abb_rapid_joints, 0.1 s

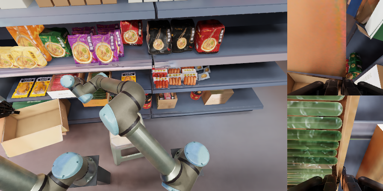R joints 136 -35 61 -144 -116 41, 609 353 73, 59 0 -81, 0 100 0, 9. L joints 141 -57 78 -80 -121 132, 361 740 142, 12 -67 -73, 96 28 -9, 6. Camera -142 -49 945, 57 -3 -82, -8 -100 -1
T_ROB_R: MoveAbsJ [135.9,-34.9,61.3,-143.5,-115.5,40.8], vmax, fine, tool0;
T_ROB_R: g_MoveTo 9.0;
T_ROB_L: MoveAbsJ [140.8,-56.6,78.0,-80.4,-121.1,132.3], vmax, fine, tool0;
T_ROB_L: g_MoveTo 5.7;

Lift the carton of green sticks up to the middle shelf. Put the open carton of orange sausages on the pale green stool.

T_ROB_R: MoveAbsJ [135.7,-34.2,61.0,-143.8,-115.4,40.6], vmax, fine, tool0;
T_ROB_R: g_MoveTo 0.0;
T_ROB_L: g_MoveTo 0.0;
